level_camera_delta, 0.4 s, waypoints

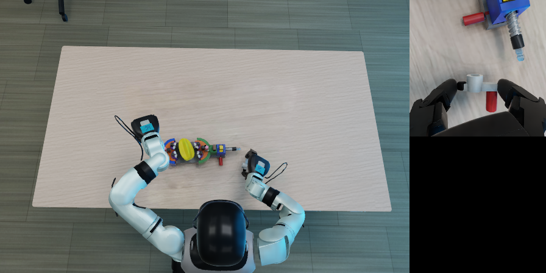R 184 1150 235, -32 93 19, 23 -12 97, 55, tips -14 50 128, -14 113 126, -47 42 56. L -171 943 300, -1 100 1, -16 -1 99, 21, tips 10 65 126, 11 95 129, 46 40 54. Camera 1200, 1 95 30, 100 -1 0

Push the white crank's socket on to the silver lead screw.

R515483563552474494457m500500500 L500500499500500500497t500499500i500500500
